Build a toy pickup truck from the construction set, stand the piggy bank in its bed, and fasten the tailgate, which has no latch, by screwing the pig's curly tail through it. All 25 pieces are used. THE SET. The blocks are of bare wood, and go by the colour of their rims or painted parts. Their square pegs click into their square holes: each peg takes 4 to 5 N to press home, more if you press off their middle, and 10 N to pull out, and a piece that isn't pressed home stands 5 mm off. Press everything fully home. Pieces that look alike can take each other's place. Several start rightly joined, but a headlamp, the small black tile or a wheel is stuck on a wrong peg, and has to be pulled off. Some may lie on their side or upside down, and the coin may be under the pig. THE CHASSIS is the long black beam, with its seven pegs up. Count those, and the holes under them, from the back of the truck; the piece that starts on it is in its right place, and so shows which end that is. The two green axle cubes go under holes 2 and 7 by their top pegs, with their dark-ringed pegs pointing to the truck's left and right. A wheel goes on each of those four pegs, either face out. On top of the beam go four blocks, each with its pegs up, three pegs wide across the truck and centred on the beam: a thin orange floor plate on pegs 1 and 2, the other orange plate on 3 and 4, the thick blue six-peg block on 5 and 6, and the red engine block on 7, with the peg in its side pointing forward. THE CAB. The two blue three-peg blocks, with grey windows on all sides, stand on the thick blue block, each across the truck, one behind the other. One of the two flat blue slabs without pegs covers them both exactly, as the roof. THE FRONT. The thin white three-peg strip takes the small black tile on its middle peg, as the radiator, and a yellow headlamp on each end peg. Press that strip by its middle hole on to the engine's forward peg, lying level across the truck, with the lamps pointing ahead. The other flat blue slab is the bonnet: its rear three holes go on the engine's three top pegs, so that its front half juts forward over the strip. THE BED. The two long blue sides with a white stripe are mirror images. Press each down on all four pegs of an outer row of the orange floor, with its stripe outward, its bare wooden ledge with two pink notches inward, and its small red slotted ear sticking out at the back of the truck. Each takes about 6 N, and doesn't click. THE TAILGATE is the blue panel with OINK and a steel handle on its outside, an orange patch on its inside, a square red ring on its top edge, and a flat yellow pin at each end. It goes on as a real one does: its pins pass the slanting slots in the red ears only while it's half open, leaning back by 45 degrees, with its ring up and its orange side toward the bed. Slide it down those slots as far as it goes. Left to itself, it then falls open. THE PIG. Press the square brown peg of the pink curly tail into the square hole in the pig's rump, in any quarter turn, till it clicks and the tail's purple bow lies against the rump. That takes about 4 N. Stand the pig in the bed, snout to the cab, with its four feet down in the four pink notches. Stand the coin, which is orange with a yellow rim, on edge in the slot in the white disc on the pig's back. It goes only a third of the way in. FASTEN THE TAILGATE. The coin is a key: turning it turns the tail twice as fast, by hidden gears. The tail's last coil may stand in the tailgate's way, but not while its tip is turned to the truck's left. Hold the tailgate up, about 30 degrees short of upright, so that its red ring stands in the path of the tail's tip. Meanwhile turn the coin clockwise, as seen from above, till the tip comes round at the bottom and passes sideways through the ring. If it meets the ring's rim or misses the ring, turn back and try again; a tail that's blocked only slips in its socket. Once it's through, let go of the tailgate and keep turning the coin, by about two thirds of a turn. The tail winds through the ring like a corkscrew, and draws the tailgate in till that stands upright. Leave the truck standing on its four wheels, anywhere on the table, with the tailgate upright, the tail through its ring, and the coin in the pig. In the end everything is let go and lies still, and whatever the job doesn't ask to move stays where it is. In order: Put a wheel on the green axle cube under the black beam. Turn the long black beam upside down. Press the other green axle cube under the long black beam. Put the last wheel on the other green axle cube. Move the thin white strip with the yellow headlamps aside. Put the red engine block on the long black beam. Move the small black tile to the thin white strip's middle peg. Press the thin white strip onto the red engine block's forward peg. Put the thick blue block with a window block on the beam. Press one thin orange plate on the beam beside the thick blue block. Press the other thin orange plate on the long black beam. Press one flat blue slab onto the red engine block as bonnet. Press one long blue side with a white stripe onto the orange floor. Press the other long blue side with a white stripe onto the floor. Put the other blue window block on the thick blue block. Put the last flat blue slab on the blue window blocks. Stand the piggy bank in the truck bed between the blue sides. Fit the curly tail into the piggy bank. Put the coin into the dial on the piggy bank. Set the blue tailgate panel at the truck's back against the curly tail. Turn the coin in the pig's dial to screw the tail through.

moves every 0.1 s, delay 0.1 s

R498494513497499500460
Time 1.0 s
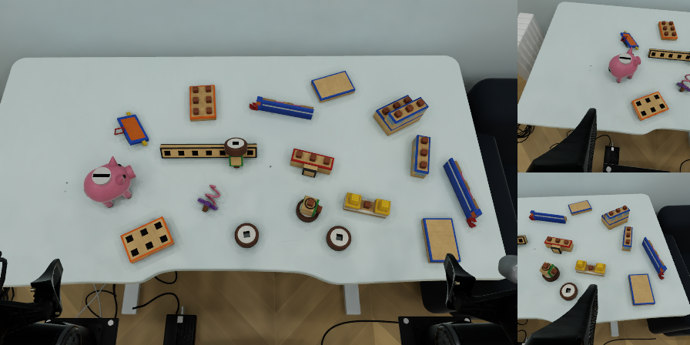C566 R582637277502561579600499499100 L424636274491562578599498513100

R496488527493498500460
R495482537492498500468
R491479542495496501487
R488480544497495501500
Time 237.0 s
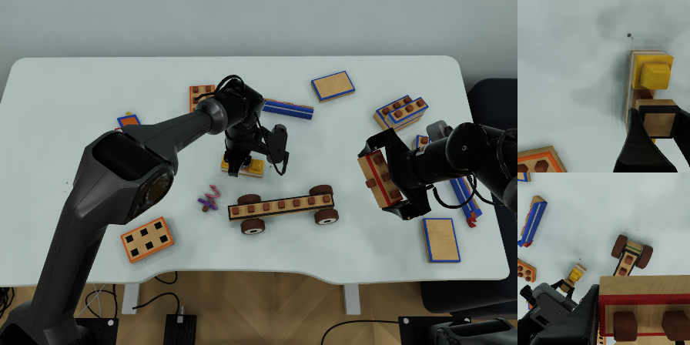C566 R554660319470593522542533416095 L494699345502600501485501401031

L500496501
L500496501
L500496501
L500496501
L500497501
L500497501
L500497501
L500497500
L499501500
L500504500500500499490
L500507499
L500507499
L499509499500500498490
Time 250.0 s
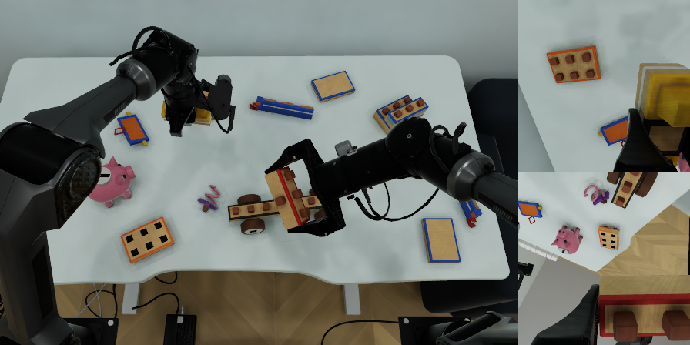C566 R509649305426566493537532413095 L466669357500598520492520402031

R465482482491496513490 L491454489506507500490
R465480481491497513490 L494454486507508500490
R466479481490497513490 L495455485507508500490
R477485486492498510490 L499455483507508500490
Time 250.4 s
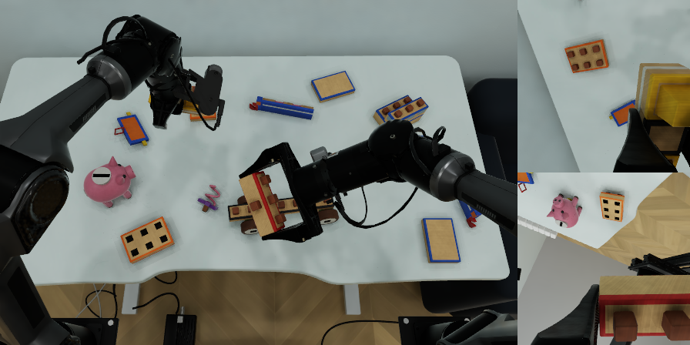C566 R499644300418556486535531412095 L464655355503596528483528405031

R488491491494498506490 L501456481507509499490
R495496494496498503490 L502457479506509499490
R497498495497498502490 L503458477507510499490
R497499495497499501490 L504460475507510498490
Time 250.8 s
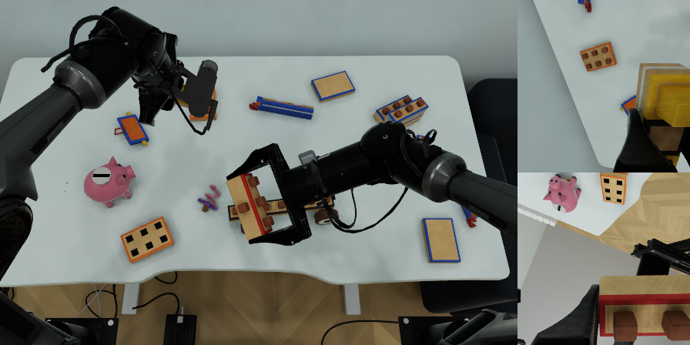C566 R496642299416552485535530411095 L465643350506594534476535410031

R497499495497499501490 L505462474507510498490
R497499495497499501490 L506463473507510497490
R498499496497499501490 L508463471506510497490
R498499496497499501490 L509464469506510497490
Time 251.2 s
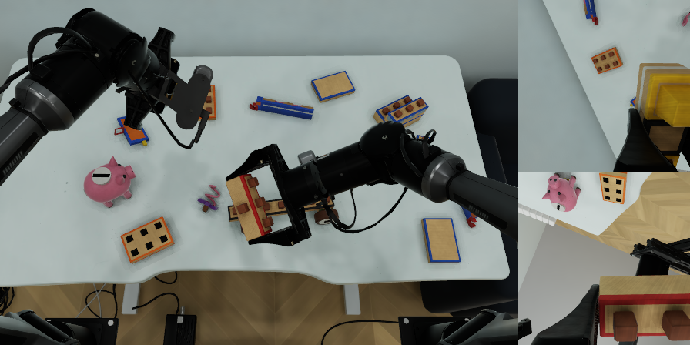C566 R496642299416552484535530411095 L467629342513590542465544417031

R498499496497499501490 L510466467506511496490
R498499496497499501490 L510468465506511496490
R498499496497499501490 L510470465505511496490
R498499497497499501490 L511472463505512495490
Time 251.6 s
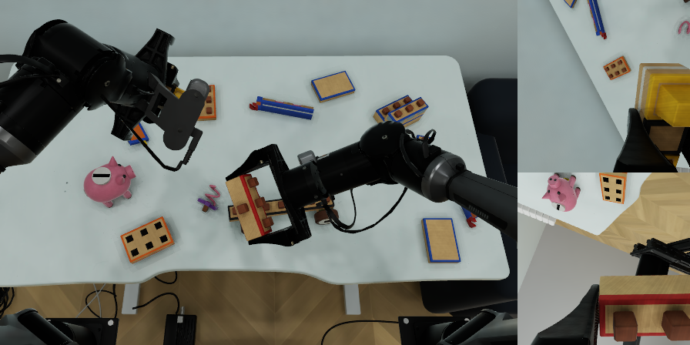C566 R496642299416552484535530411095 L470619332522585547456552427031

R498499497 L512474462505513495490
R499499498 L512476461505513495490
L514478460505513495490
L514480459505513496490
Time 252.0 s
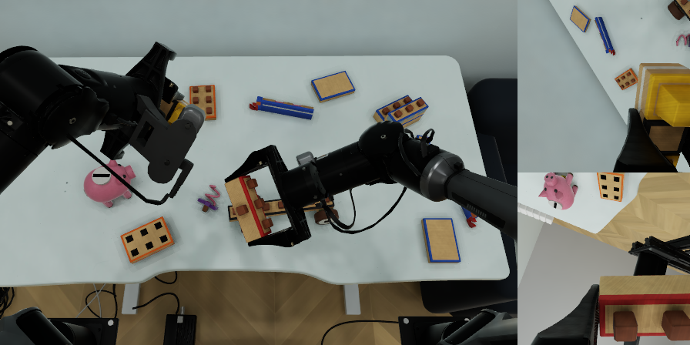C566 R496642298416551483536529411095 L474611323532581549450558436031

L514483459504513496490
L516488460504514497490
L517493460503514498490
L517496464503513498490
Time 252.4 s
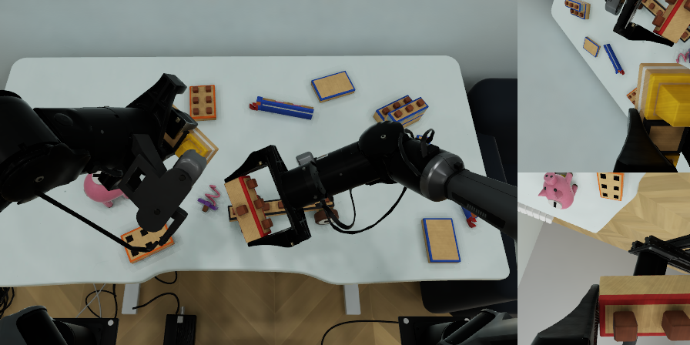C566 R496641298416551482536529411095 L481606308544577546441564450031

L519505469503512500490
L522513472504512502490
L524517476504512502490
L522523483505511504490
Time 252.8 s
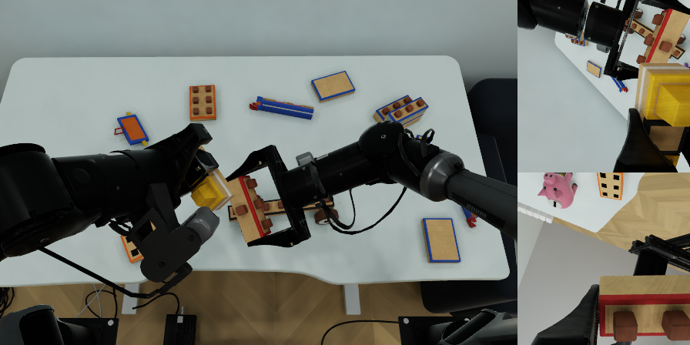C566 R496641298416551482536529411095 L488611297548577541432563462031

L520529488505510505490
L518532492505509506490
L514523496503506504490
L508519500502504504490
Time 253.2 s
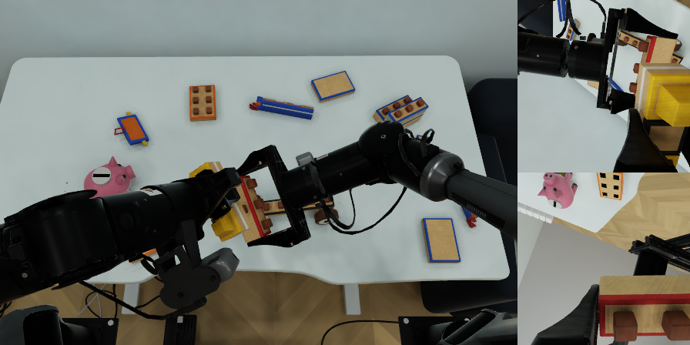C566 R496641298416551482536529411095 L493621294547579539423559473031

L504517502502503503490
L502518502502503504490
L502516502502503503490
L502512502502503503490
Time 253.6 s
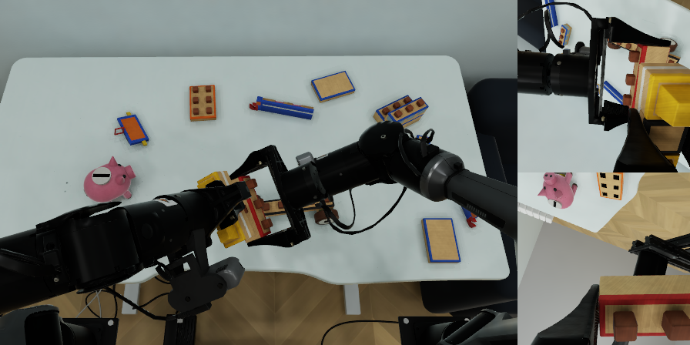C566 R496641298416551482536529411095 L493627294544581538420555476031

L502510502502503502490
L502509502502502502490
L502508502502502502490
L501508503
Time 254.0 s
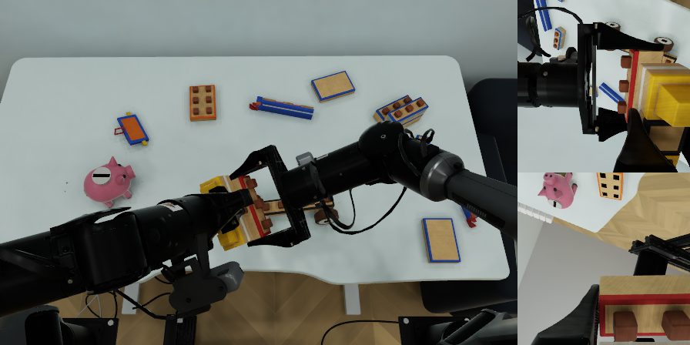C566 R496641298416551482536529411095 L493630294543582538418553479031

L502507502501502501490
L502505502
L502502502
L501500502
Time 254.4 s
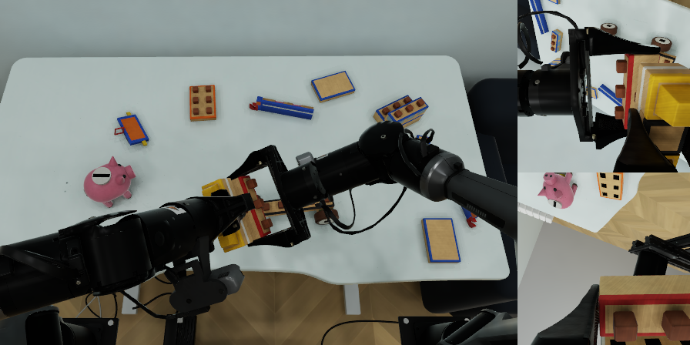C566 R496641298416551482536529411095 L493632294543582538417552481031

L501500502
L501500502
L501500502
L501499502
L501499502
L501499502
L501499502
L501499502
L502499501
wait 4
L502502501
L503505502
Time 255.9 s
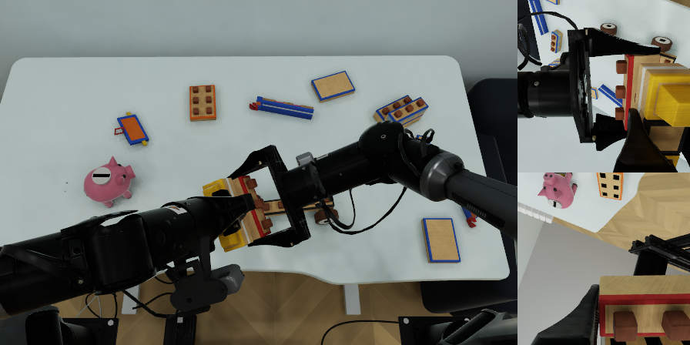C566 R496641298416551482536529411095 L494632294543582538417552481031

L503506503
L502507503
L502508504500498500490
L502508503
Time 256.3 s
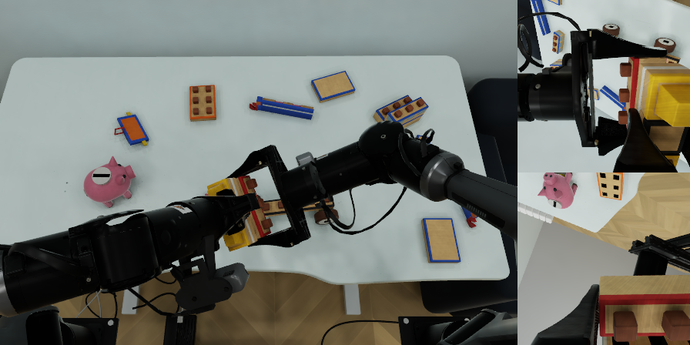C566 R496641298416551482536529411095 L495634295544582538417553481031

L501506502
L499504501
L498502501
L498502501
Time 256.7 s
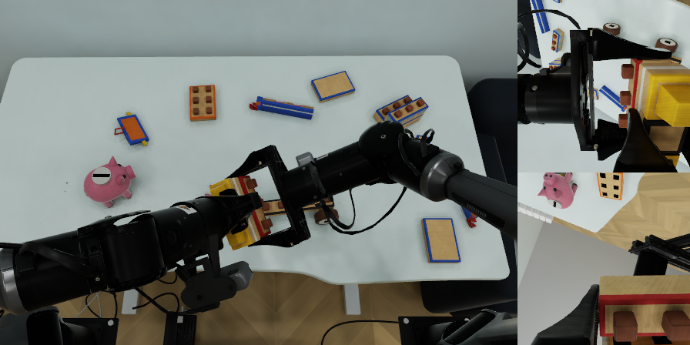C566 R496641298416551482536528411095 L495635295543582538418553480031

L498502501
L499502500
L499502500
L499502500
L498502500
L498502500
L499502500
L499502500
L499501500
L498501500
L498501500
L499501500
L499501500
L498501500
L498501500
L498502500
hold
L499501500
hold
L499501500
L498501500
L498502500
L498502500
L498502500
L498501500
L498501500
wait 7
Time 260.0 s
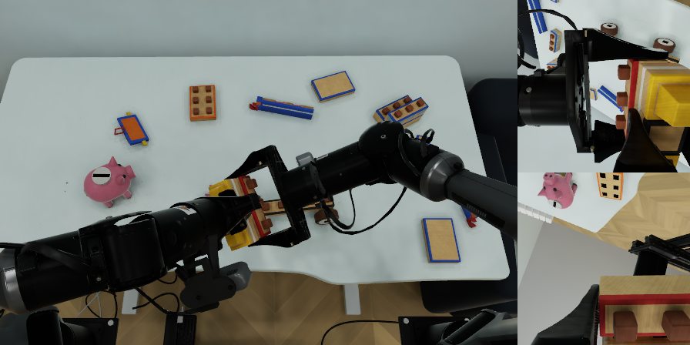C566 R496641298416551482536528411095 L495636295543582538417552480031

hold
L501500501
L501502502
L502503502
L502504502
L502503502
L501503501
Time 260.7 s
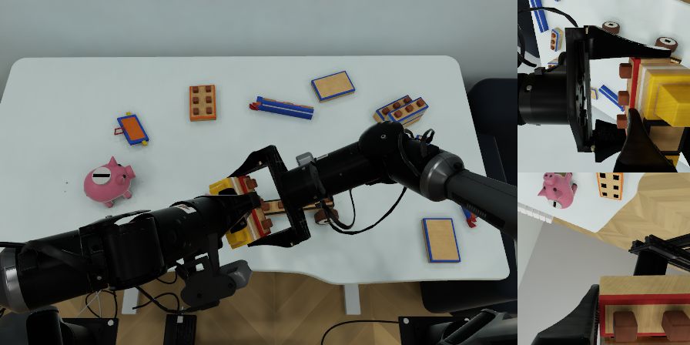C566 R496641298416551482536528411095 L495636296543581539418553480031

L501503500
L501503500
L501503500
L501503500
L501503500
L501503500
L501503500
L501502500
hold
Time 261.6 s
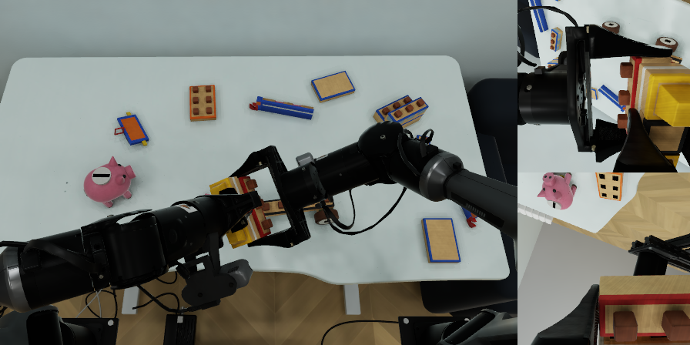C566 R496642298416551482536528411095 L495636296543581539418553480031

hold
L500504498
L499506496498500501490
L498506496
L498506497
L498505498
L497504498
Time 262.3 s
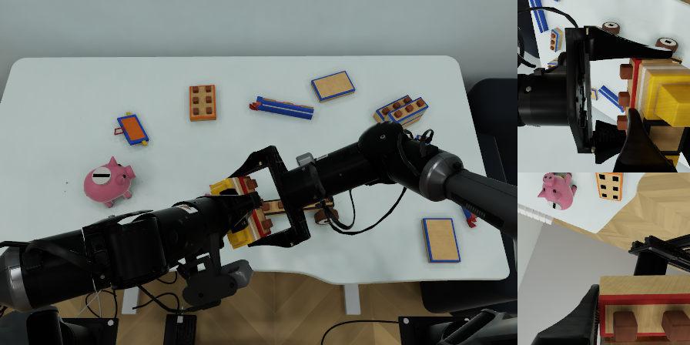C566 R496642298416551482536528411095 L496637296543581539418553480031

L497504498
L497504497
L497504497
L497504497
L497504498
L497504498
L497504498
L497504498
L497504498
L497503498
L497503498
L497503498
L497503497
L497503497
L497503498
L496503498
L496503498
L497503498
L497503498
L496503498
L496503498
L497503498
R498497499500500501490 L498504499
R497493497500499502490 L498504499
R497494497 L498504499
R496491496499499503490 L498506499499500502490
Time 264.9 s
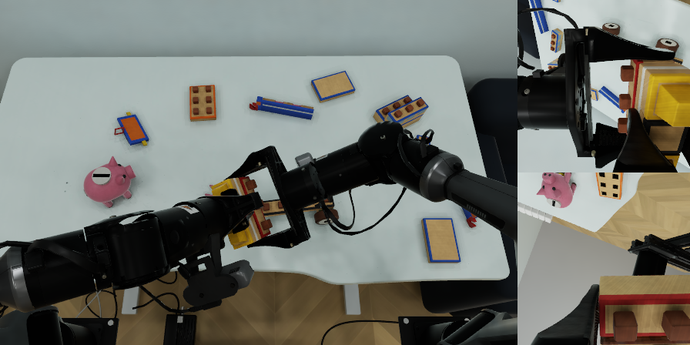C566 R496641298416551482536528411095 L496637296544581538418553480031

R495488495499498504490 L498509500499500503490
R494485493498498505490 L498511500499500503490
R493482492498497506490 L498513500499500504490
R492480491498497507490 L498514499498500504490
R491477491498497508490 L498516499498500504490
R491475489498496509490 L497517499498500505490
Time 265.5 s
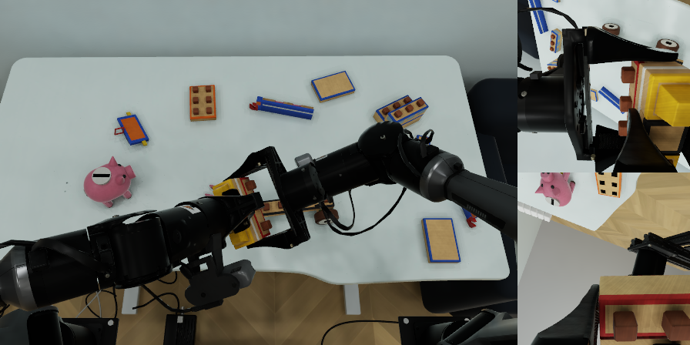C566 R495641297416550481536528411095 L496638296544581538418553480031

R490471488498496510490 L496518499498500505490
R489468486497495511490 L496519499498500505490
R488466485497495511490 L496520499498500505490
R487463484497494512490 L495521499498500506490
R486459482497494514490 L495523498497500506490
R486456480497493515490 L494524498497500507490
R485453478496492516490 L494526498497500507490
R484451477496492516490 L493527498497500508490
R484447476496492517490 L493528497496500508490
R483444474496491518490 L493529497496499508490
R500500500500500500490 L500500500500500500490
L500500500
R498495498 L499505499
R497493498 L499507499
R499497499499500501490 L499504500
